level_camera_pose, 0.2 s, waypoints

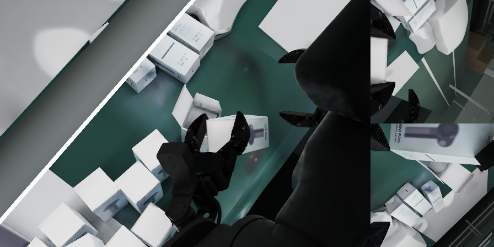R 198 1014 409, -75 59 29, -7 -51 86, 105. L 74 952 316, 29 34 90, 88 -47 -10, 68. Camera 1254, 0 95 31, 100 0 0
R550753352425559529493449586105 L519738329529534590588453490068

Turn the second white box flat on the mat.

L523739345532533589588454485064
